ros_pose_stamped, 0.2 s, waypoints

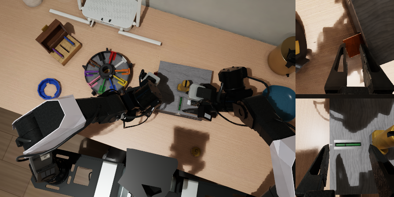R 297 -67 108, 0 72 -70, 100 -1 0, 53. L 295 69 63, 46 -18 -87, -37 -93 0, 20. Camera 99 21 929, 22 5 -98, 21 -98 0
right_pose: {position: {x: 0.2973, y: -0.0668, z: 0.1076}, orientation: {x: -0.654, y: -0.649, z: -0.275, w: 0.275}}
right_gripper: {position: 0.0533}
left_pose: {position: {x: 0.2949, y: 0.0688, z: 0.0633}, orientation: {x: 0.949, y: -0.183, z: 0.253, w: 0.047}}
left_gripper: {position: 0.0198}

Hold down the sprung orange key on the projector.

right_pose: {position: {x: 0.2982, y: -0.0646, z: 0.1025}, orientation: {x: -0.652, y: -0.652, z: -0.272, w: 0.275}}
right_gripper: {position: 0.0540}
left_pose: {position: {x: 0.2949, y: 0.0688, z: 0.0632}, orientation: {x: 0.949, y: -0.183, z: 0.252, w: 0.047}}
left_gripper: {position: 0.0202}
